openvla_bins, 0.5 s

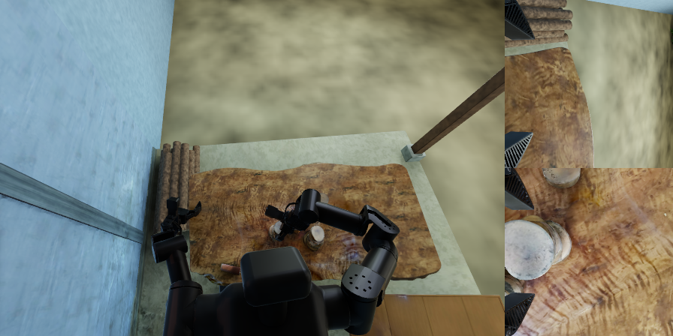R 142 303 1182, -16 37 92, 41 -82 40, 94. L -319 163 1211, 18 -44 88, 98 19 -10, 103. Camera 1310, 0 -44 -90

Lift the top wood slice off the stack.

128 129 131 128 128 128 139 128 128 128 128 128 128 255
